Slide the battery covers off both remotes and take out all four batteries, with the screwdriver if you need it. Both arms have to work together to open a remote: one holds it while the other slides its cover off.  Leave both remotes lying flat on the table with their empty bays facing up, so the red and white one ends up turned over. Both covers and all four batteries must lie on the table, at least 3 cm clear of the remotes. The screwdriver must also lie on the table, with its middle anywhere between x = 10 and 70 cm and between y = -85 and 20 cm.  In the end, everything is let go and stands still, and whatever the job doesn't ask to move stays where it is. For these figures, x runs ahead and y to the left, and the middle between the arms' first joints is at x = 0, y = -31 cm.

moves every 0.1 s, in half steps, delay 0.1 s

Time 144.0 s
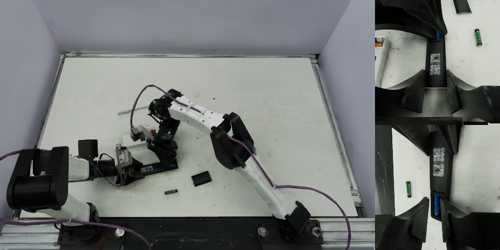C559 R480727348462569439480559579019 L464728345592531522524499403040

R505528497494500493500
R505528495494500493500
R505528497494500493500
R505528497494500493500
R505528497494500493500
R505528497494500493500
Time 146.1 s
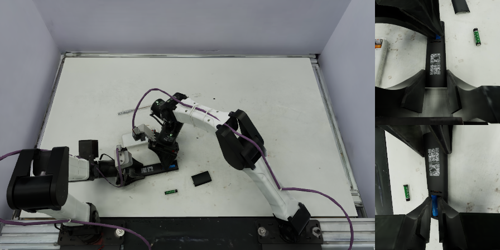C559 R480727348456573447487553584009 L465728345593531521522500402040

R500506492504504489492 L497502503
R500506492504504489492 L497502503
R500506492504504489492 L497502503
R498506492504504491492 L497502503
R498504492504504491492 L497502505
R498506492504504491492 L497502505
R500490492504504489492 L497502503
R500476492504504489492 L497502503
R500454492504504491492 L497502505
R498432492504504491492 L497502505
R505398503508504492492 L497502505
R513374513513504495492 L497502505
R543404560541504500492 L497502503
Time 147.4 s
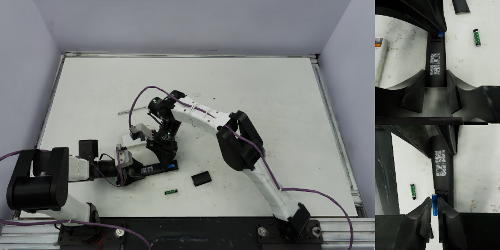C559 R480721347459574447489553584009 L464728345592532521523498403040

R575442597564504503492 L497502503
R598474627584504507492 L497502503
R599486664600504515492 L497502503
R564508657592502517492 L499502502
R537526637577500514492 L499502502
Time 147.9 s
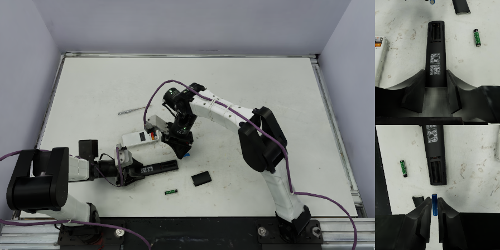C559 R495717356459585467490531594009 L464728345592532522523498403040

R506530601558500511492 L497502503
R493530574543500508492 L499502502
R489518558533502509492 L499502502
R490512552529502508492 L499502502
R492512545524502507492 L499502502
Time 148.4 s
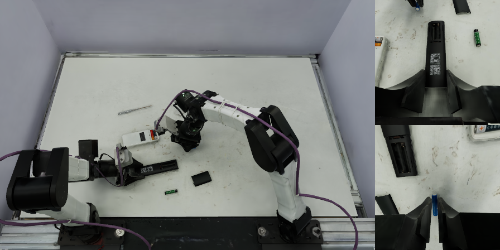C559 R499727366456588485487510599009 L464728345592532522524497403040

R495516540519504504492 L499502502
R497512538517504502492 L499502502
R498512535517504502492 L499502502
R501510531515504501492 L499502502
R503510528514504499492 L499502502
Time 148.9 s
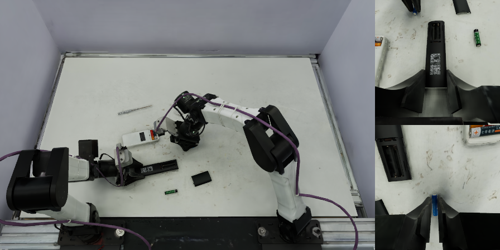C559 R497728367453587487486507599009 L464728345592532522524497403040

R506510527512504497492 L499502502
R508510525512504497492 L499502502
R508510525511504495492 L499502502
R508510525511504495492 L499502502
R508510525511504495492 L499502502
R508510525511506495492 L499502502
R508510525511506495492 L499502502
R508510525511504495492 L499502502
R509510522511504495492 L499502502
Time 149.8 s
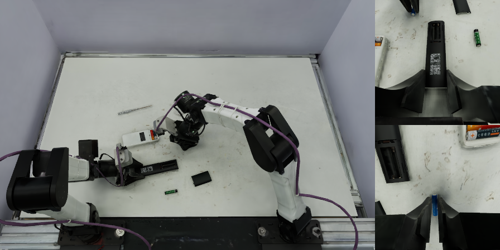C559 R497728368452587489486505599009 L464728345592532522524497403040

R509510520509504496492 L499502502
R509510520509504496492 L499502502
R511510520509504496492 L499502502
R511510520509504496492 L499502502
R511510520509504496516 L499502502
R511510520509504494516 L499502502
R510510518509504494515 L499502502
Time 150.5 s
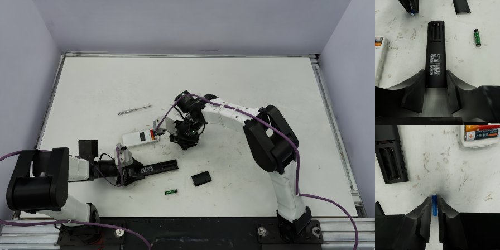C559 R497729368453587489486505599022 L464728345592532522524497403040

R506504517507504496500 L499502502
R506504517507504496500 L499502502
R506504517507504496500 L499502502
R506504517507504496500 L499502502
R505472511505504497500 L499502502
R501440506503502497500 L499502502
R496400501501504496500 L499502502
R487358497500506498500 L499502502
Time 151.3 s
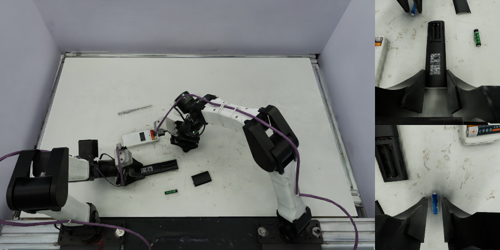C559 R498728368455589488487506599024 L464728345592532522524497403040

R469364507502532501500 L499502502
R463390507502556501500 L499502502
R458424506502576500500 L499502502
R453434517506588501500 L499502502
R441430537514594505500
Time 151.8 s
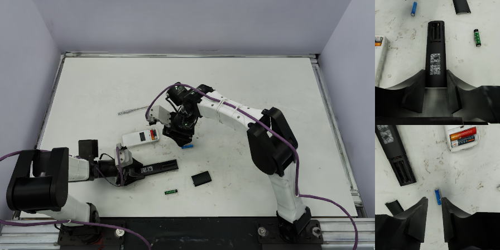C559 R493717367459591497511509599024 L464728345592532522524497403040

R434426551519598510500
R431428556519602512500 L499502502
R433438555517602512500 L499502502
R436452552514602509500 L499502502
R439458547514602507500 L499502502
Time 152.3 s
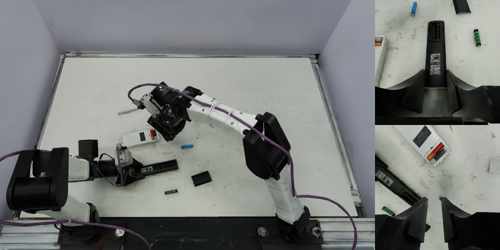C559 R483711372463591521554502584024 L464728345592532522524497403040

R447458544512604505500 L499502502
R454456540512604505500 L499502502
R465464535512598507500 L499502502
R478476530514592507500
R497502523511568504500 L499502502
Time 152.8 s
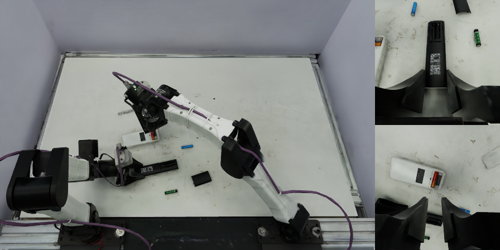C559 R470710379480588542591501542024 L464728345592532522524497403040

R506520523509546502500 L499502502
R509522520508528498500 L499502502
R506518523508520498500 L499502502
R498502525508514500500 L499502502
R496486526511512504500 L499502502
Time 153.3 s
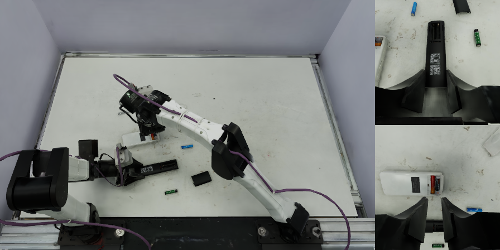C559 R471720379491590543596497527024 L464728345592532522524497403040

R497466521512510505500 L499502502
R498456519514510507500 L499502502
R498454519514510507500
R498454519514508507500 L499502502
R498454519512508507500
R498454519512508507500 L499502502
R498454519512508507500
R498454517512508507500
R498454517512508507500 L499502502
R498456517512508507500 L499502502
R498456517512506505500 L499502502
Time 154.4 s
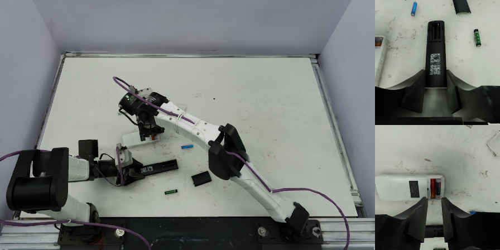C559 R470721380492590543597497526024 L464728345592532522524497403040

R498456517512506505500 L499502502
R498456517512506507500
R497460515512506505500 L499502502
R499464515510506506500 L499502502
R499462515510506506500 L499502502
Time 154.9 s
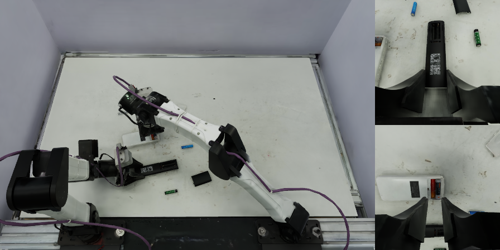C559 R470720380492589544597497525024 L464728345592532522524497403040

R499462513510506506500 L499502502
R499462513510506506500 L499502502
R499462513510506506500 L499502502
R499462513510506506500 L499502502
R499462513510506506500
R499464513510504506500
R496464511510504506500 L499502502
R496468509508502506500 L499502502
R496474507505502505500 L499502502
R495480505
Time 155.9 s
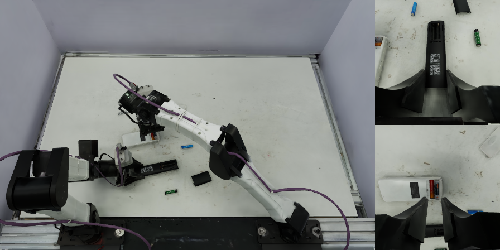C559 R470718381492588546597497523024 L464728345592532522524497403040

R496484507 L499502502504502501540
R496486509505500503500 L499502502504502501540
R496490511506502501500 L499472502502502501540
R499494515508502500500 L499444502502500501515
R498496517510504500500 L499398506502502500510
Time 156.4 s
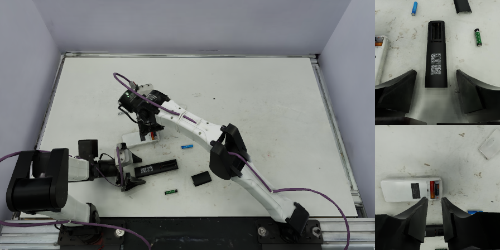C559 R470717382492587548597497523024 L464728345591534523525498403081

R498502517510504498500 L504360509502504491506
R498506517508504498500 L494376543501506485500
R496508517508502498500 L482414564498508482500
R496514517508502498500 L468468590494508483500
R495524514505502497500 L462494610500512482500
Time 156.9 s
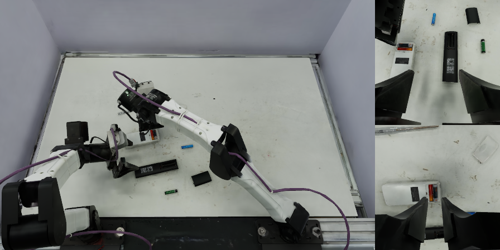C559 R471715384493585552598495520024 L457714356587542527532496405088

R493530512 L468494617512514481500
R494536508 L470486626524512482500
R494540508499500496500 L498496593526512481500
R493544506 L522508558524510480500
R495548505499500494500 L532508531524510480500
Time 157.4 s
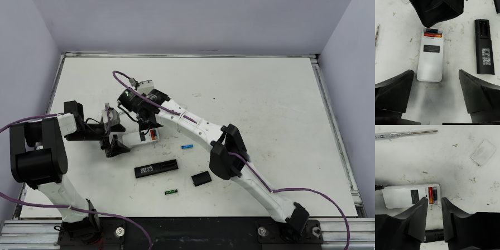C559 R470715385494584554598495520024 L449721373587544524531491405088

R497548503497500495500 L531506526524510480500
R495544503 L529504520522510478500
R495544505 L528504516518510479500
R495542503499500496500 L529502511518510479500
R495544503 L529498511518510479500
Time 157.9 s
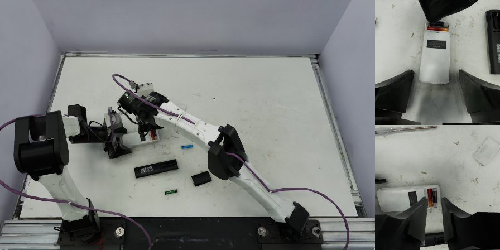C559 R470718385495585553598494520024 L449728375586543526531495405088

R497546503 L528500506514510480500
R499548502497500495500 L529502499509510479500
R500548502496500493500 L528502495506510482500
R500548500496500493500 L527502492504510483500
R500540500497500495500 L524500490503510485500
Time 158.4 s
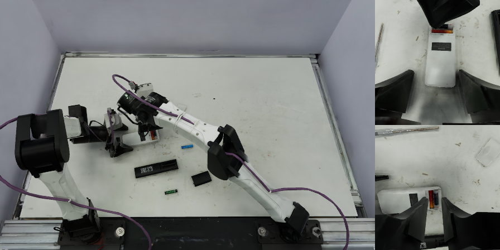C559 R470720386495585553598494520024 L450728378588539528530500405088

R502528500 L524500490503508485500
R500522500 L524502488501508485500
R500522500 L524502488501508485500
R500522500 L522500489501510487500
R500522500 L522502489501510487500
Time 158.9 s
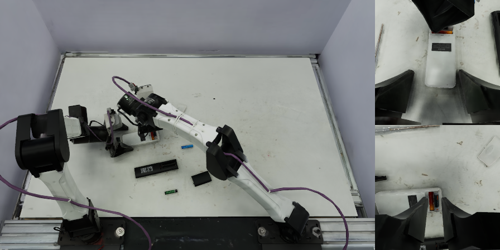C559 R470722386495585553598493520024 L450728378588538528531500405088

R500522500 L522500489501510487500
R500522500 L522500491503508487500
R500522500 L522500491503508487500
R500522500 L522500491503508487500
R500522500 L522500489501510487500
R500522500 L522502489501510487500
R500522500 L522500489501510487500
R500522500 L522500491503508487500
R500520500 L522500491503508487500
R500518500 L522500491503510487500
R500518500 L522502489501510487500
R500518500 L522502489501510487500
R500518500 L522500491501510487500
R500518500 L522500491503510487500
R500518500 L522500491503508487500
R500518500 L522500491503510487500
R500516500 L522500491503510487500
R500514500 L522502489501510487500
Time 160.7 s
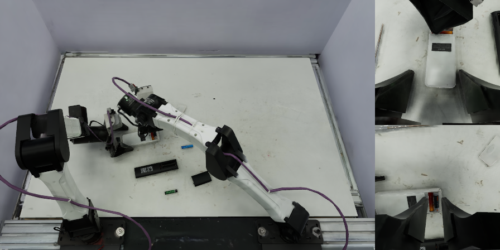C559 R470723386496585552598492520024 L450728378588538528531500405088

R510508508499486502500 L522500489501510487500
R520506514495474505500 L522500491503510487500
R528520506490474500500 L522500491503510487500
R525526500487480499500 L522500491503510487500
R508534492487486499500 L522500491503510487500
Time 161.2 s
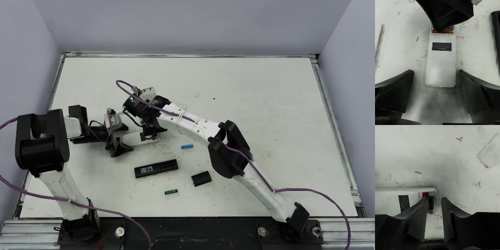C559 R474726386494587549596492526024 L450728378588538528531500405088

R496538474485486499500 L522500491503510487500
R491524478488488501500 L522500491503510487500
R491522480490490502500 L522500491503510487500
R491522481490490502500 L522500491503510487500
R491522481490490502500 L522500491503508487500
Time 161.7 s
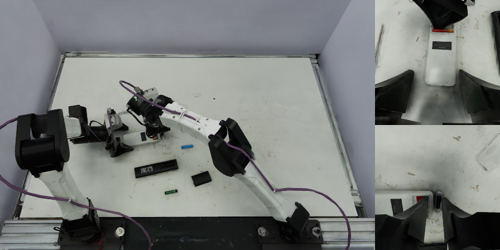C559 R475728386494588548596491528024 L450728378588538528531500405088

R491522481490492502500 L522500491503510487500
R493522481490492502500 L522500491501510487500
R493522481490492500500 L522502489501510487500
R493522481490492500500 L522500491501510487500
R493522481490492500500 L522500491503510487500
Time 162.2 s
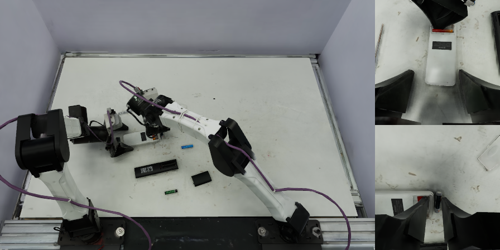C559 R475728386494588548596491528024 L450728378588538528531500405088

R493522481490492500500 L522500491503510487500
R493522481490492500500 L522500491503508487500
R493520481490492500500 L522500491503510487500
R496520482490492500500 L522500491503510487500
R496520482490494500500 L522502489501510487500
R496520482492494500500 L522500489501510487500
R496520482492496500500 L522500491503510487460
R498520484492496500500 L522500491503510487460
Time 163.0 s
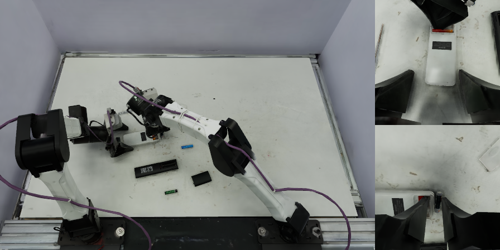C559 R475728386493588547595492530024 L450728378588538528531500405084

R498520484492496500500 L522500491503508487460
R500520484492496500500 L520500491504508489460
R501520485491496498500 L520500491502508489460
R501520485491496498500 L522502489501508487460
R501520485491496498500 L522500489501508487490
